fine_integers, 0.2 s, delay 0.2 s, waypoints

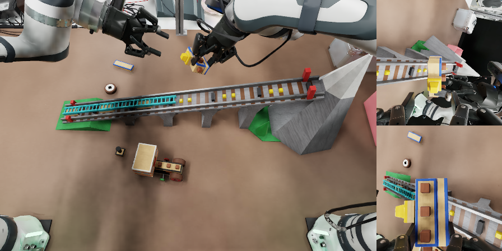R 485 -61 311, -3 48 -88, 14 -87 -48, 48. L 523 60 349, -11 -90 -42, 30 -44 85, 57. Camera -1 -5 847, 45 -3 -89, 0 -100 3
48541,-6109,31119,-26352,-2025,-47,4769,52265,6037,34851,20064,2408,-3093,5710

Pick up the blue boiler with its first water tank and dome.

49339,-5700,31646,-26168,-1920,227,758,52343,6046,35016,20059,2449,-3110,5702
